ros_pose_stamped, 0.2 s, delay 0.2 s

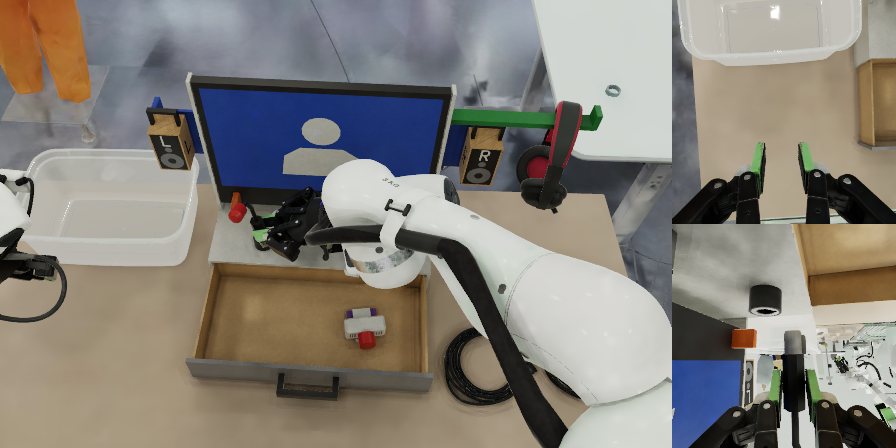R 605 86 171, 22 82 -53, -97 24 -3, 21. L 455 390 261, 39 -1 -92, -4 -100 -1, 31. Camera 24 -54 1009, 58 2 -82, 3 -100 0
right_pose: {position: {x: 0.6047, y: 0.0860, z: 0.1714}, orientation: {x: -0.545, y: 0.684, z: 0.290, w: 0.389}}
right_gripper: {position: 0.0207}
left_pose: {position: {x: 0.4546, y: 0.3904, z: 0.2613}, orientation: {x: 0.980, y: -0.018, z: 0.200, w: 0.000}}
left_gripper: {position: 0.0308}

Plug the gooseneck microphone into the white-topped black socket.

right_pose: {position: {x: 0.6254, y: 0.0889, z: 0.1629}, orientation: {x: -0.532, y: 0.668, z: 0.316, w: 0.412}}
right_gripper: {position: 0.0000}
left_pose: {position: {x: 0.4546, y: 0.3905, z: 0.2613}, orientation: {x: 0.980, y: -0.018, z: 0.199, w: 0.000}}
left_gripper: {position: 0.0303}
